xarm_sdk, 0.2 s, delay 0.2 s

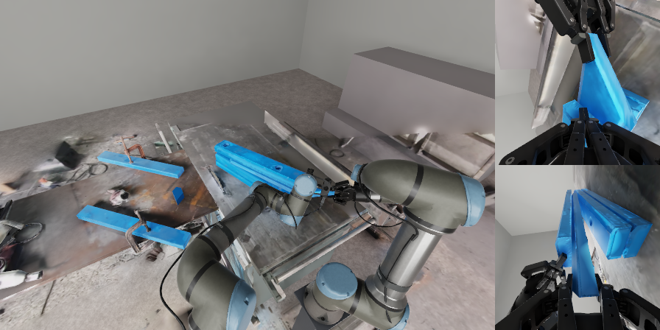R 328 -627 188, 60 79 -14, -18 -4 -98, 35. L 399 -563 220, 48 -57 -67, -44 51 -74, 0. Camera -154 29 993, 67 -33 -66, -44 -90 0
right.set_servo_cartesian([327.8, -627.4, 188.0, -98.0, 7.1, -38.0])
right.set_gripper_position(340)
left.set_servo_cartesian([399.0, -562.9, 220.2, -132.3, -0.3, -139.7])
left.set_gripper_position(4)

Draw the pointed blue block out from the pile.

right.set_servo_cartesian([321.4, -627.0, 191.7, -98.3, 7.5, -38.0])
right.set_gripper_position(35)
left.set_servo_cartesian([400.1, -563.0, 223.8, -132.3, -0.3, -139.7])
left.set_gripper_position(0)
